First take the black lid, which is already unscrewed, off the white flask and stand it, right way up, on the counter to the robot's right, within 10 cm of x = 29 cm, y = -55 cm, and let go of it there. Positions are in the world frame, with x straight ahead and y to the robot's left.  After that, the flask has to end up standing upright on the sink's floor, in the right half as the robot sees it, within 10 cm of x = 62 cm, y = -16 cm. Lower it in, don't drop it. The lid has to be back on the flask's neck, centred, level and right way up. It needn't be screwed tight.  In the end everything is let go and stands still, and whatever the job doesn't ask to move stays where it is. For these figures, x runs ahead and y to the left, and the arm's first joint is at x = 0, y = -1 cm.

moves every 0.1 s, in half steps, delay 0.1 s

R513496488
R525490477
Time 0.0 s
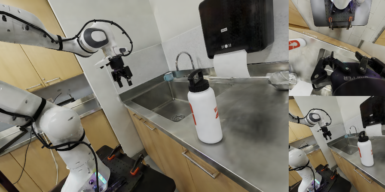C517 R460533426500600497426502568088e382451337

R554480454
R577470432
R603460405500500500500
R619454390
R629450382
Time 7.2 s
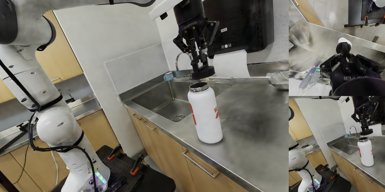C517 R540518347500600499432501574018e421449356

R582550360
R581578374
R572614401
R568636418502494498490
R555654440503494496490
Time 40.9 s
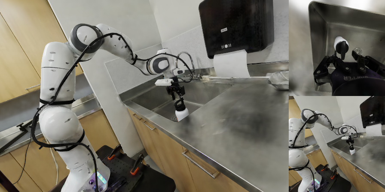C517 R529585454499600501443499582067e441466394

R504442493498500500521
R506460493496500497512
R506480491496500497508
R508494491
R508502489
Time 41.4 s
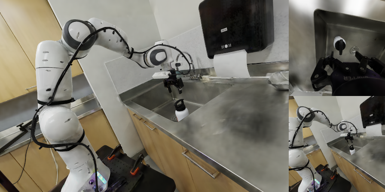C517 R528576455499600502443497582088e438463391

R508504491495500497500
R508504491495500497500
R508504491495500497500
R508504491
R508504493
R505504497
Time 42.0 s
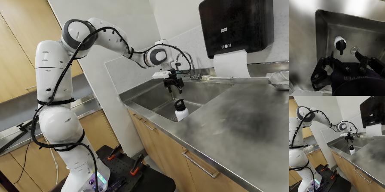C517 R529577453499600501442499582088e438463391

R502504500
R501504504
R501504504
hold
hold
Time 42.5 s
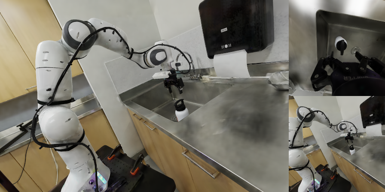C517 R528577454500600500443500582088e438463391

R504498501
R504498501
hold
hold
hold
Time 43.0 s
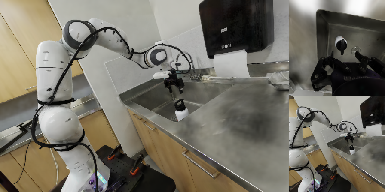C517 R529577454500600500443500582088e438463392

hold
hold
hold
hold
hold
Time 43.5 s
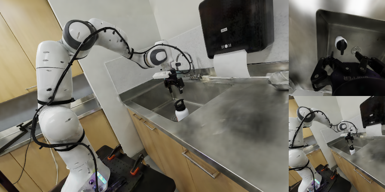C517 R529577454500600500443500582088e438463392

hold
hold
hold
hold
hold
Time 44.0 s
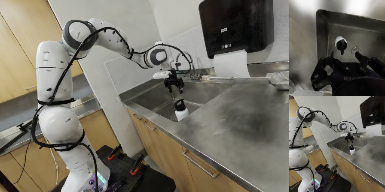C517 R529577454500600500443500582088e438463392

done
